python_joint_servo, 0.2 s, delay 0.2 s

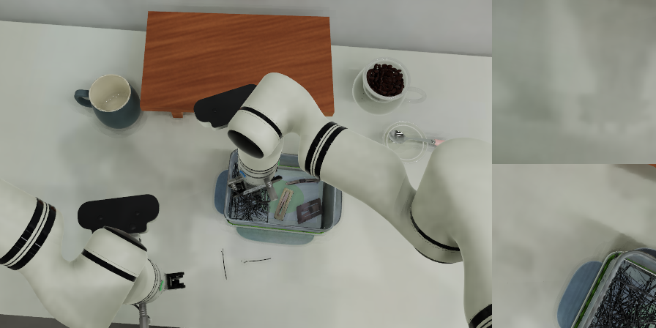R joints 80 115 -138 -41 69 72 34, 344 -31 70, 0 0 -100, 35 -94 1, 1. L joints -82 -86 3 -113 -62 49 54, 178 124 98, 0 0 -100, 14 -99 0, 18. Camera 149 2 851, 30 -2 -95, -1 -100 2
right.servo_j([1.395, 2.006, -2.409, -0.723, 1.201, 1.258, 0.601])
right.gripper.move(0.001)
left.servo_j([-1.435, -1.508, 0.046, -1.966, -1.080, 0.848, 0.939])
left.gripper.move(0.018)

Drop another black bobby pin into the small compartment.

right.servo_j([1.395, 2.007, -2.408, -0.722, 1.201, 1.258, 0.605])
right.gripper.move(0.018)
